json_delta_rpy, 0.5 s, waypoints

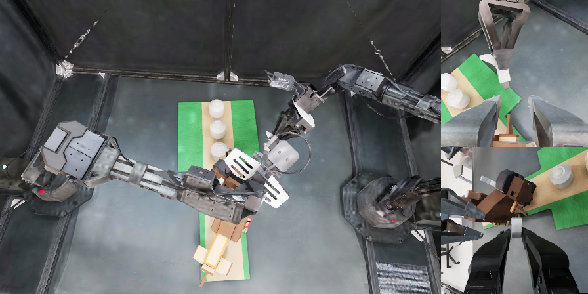R 96 -133 199, -45 62 -64, 80 -5 -60, 12. L 29 -113 212, 70 -33 -63, -57 -79 -23, 29. Camera -260 -17 867, 44 2 -90, 8 -100 1

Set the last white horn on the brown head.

{"right": {"position": {"x": 10.5, "y": 27.2, "z": 4.0}, "rotation": {"roll": 14.5, "pitch": -8.1, "yaw": 13.3}, "grip": 0.00}, "left": {"position": {"x": -4.6, "y": 25.5, "z": 13.8}, "rotation": {"roll": 10.5, "pitch": 2.2, "yaw": -21.0}, "grip": 0.26}}
